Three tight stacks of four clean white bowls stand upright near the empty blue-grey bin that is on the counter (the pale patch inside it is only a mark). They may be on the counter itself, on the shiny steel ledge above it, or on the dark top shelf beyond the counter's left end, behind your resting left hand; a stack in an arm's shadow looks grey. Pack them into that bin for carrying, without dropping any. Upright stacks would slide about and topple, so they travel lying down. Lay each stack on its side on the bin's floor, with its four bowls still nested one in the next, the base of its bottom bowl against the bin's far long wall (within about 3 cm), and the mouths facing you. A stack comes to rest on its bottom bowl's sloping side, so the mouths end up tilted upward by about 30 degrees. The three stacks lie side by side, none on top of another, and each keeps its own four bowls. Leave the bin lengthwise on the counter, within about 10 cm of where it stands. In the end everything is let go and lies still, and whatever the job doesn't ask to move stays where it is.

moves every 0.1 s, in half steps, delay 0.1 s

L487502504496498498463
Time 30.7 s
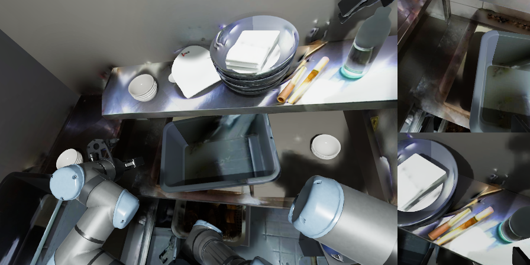C556 R567583363485586548596502527087 L394659323490587548598500522088

L474502511492498497463
L438506527485494494463
L406508539477490491490
L368514556467486492477
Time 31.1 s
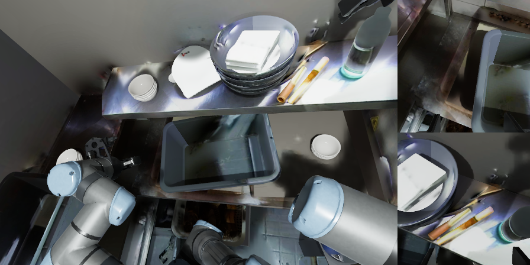C556 R567583363485586548596502527087 L390659324490588546597499523068

L338518570459482493491
L317522580454478496500
L304526586451476502500
L297528591451476508500
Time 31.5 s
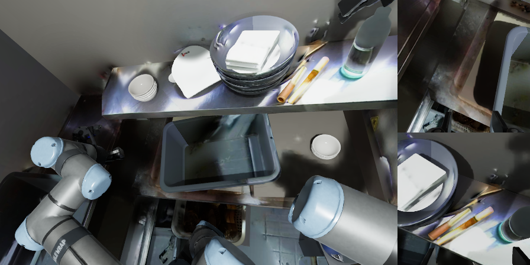C556 R567583363485586548596502527087 L370661333490595528595501531051

L295528593450476514500
L295528595451476520500
L294528597453476524500
L294530597454474529500
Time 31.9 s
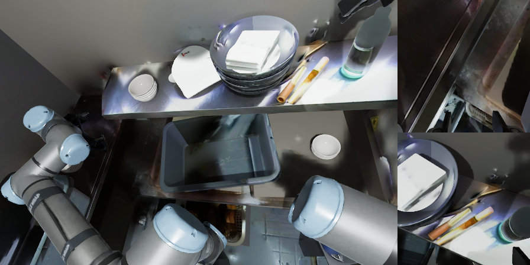C556 R567583363485586548596502527087 L345664344483598507591514539051

L294530597456474533500
L303532592461474535500
L310532587465476538500
L334534574471480537500
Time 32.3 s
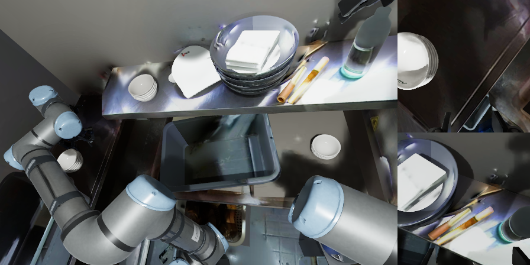C556 R567583363485586548596502527087 L320668355470594487583533544051

L355534562476484533500
L392534543483488524500
L420534526488492517500
L450526514493494511500
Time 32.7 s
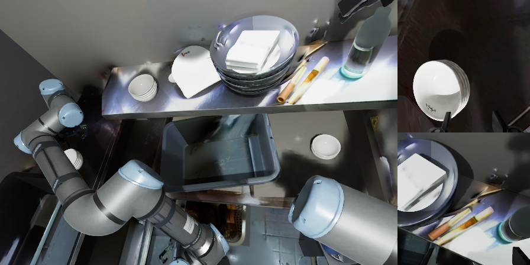C556 R567583363485586548596502527087 L304672362460588476575547546051

L471518506495498505500
L485510504
L494504503
L496502503
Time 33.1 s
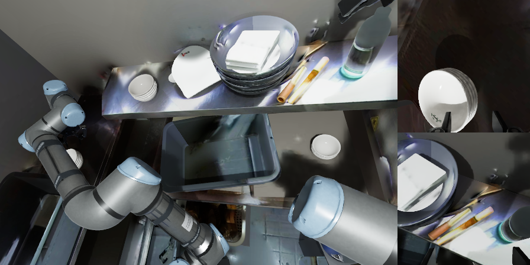C556 R567583363485586548596502527087 L301674362458587474574550546051

hold
hold
hold
hold
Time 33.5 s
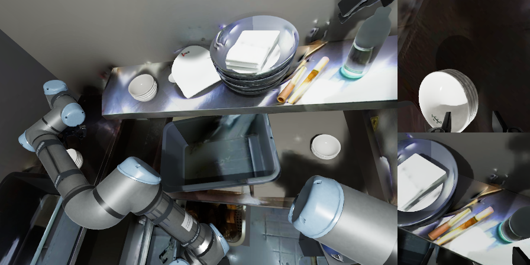C556 R567583363485586548596502527087 L300674363458587473574550545051

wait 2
L503508492
L504518484
L495544473
L487566462
L473582458
